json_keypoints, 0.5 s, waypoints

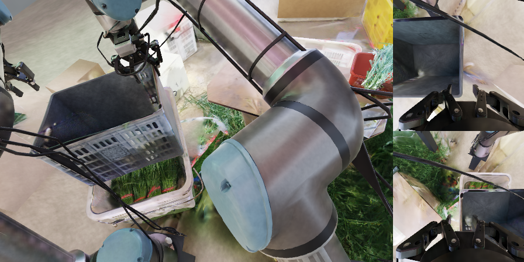R 465 312 375, 9 1 -100, -39 92 -2, 61. L 433 788 380, 9 1 -100, -39 92 -2, 62. Camera -5 2 729, 57 26 -78, 15 -96 -22
{"right": {"points": [454.5, 310.8, 494.6, 481.0, 274.8, 376.1, 449.5, 349.8, 374.2]}, "left": {"points": [422.5, 786.8, 499.5, 417.5, 826.2, 379.1, 449.1, 750.7, 380.9]}}

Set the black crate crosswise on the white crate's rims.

{"right": {"points": [453.1, 311.4, 496.7, 479.8, 275.5, 378.1, 448.2, 350.5, 376.2]}, "left": {"points": [422.5, 786.9, 501.3, 417.6, 826.2, 380.8, 449.1, 750.9, 382.7]}}
